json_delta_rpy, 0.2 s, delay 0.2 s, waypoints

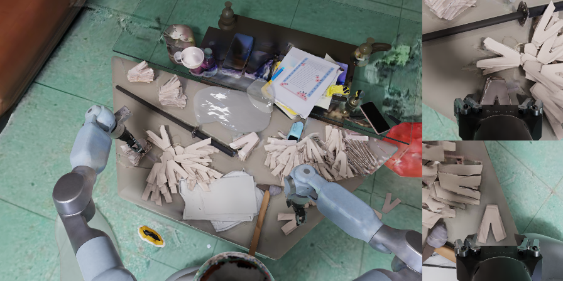R 343 -277 84, -17 -8 -98, -93 -32 19, 79. L 626 354 69, 10 -26 -96, -75 -65 10, 85. Camera 44 35 1409, 42 1 -91, 3 -100 0

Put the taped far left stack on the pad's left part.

{"right": {"position": {"x": 2.0, "y": 1.6, "z": 7.0}, "rotation": {"roll": 0.0, "pitch": -0.5, "yaw": 0.1}, "grip": 0.77}, "left": {"position": {"x": -2.4, "y": 1.6, "z": -11.4}, "rotation": {"roll": 0.0, "pitch": 0.3, "yaw": 0.3}, "grip": 0.78}}
